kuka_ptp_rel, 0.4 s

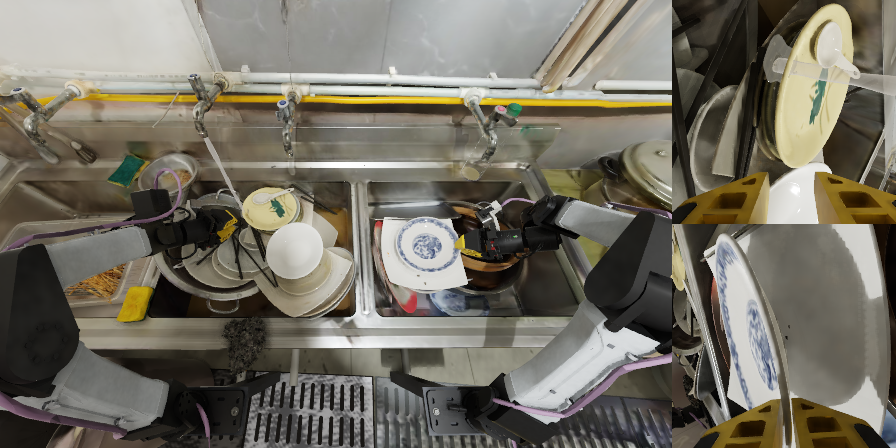R joints -27 128 83 -67 -50 -30, 353 -328 25, 15 79 -60, -6 -59 -80, 5. L joints 14 109 56 -6 39 -47, 416 286 28, 54 -52 -67, 53 -41 74, 23. Camera 106 0 618, 47 0 -88, 0 -100 0

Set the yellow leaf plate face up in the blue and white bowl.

R: PTP_REL {A1 -0.06, A2 0.06, A3 0.03, A4 -0.16, A5 -0.20, A6 -0.39}
R: GRIP(0.0)
L: GRIP(23.0)
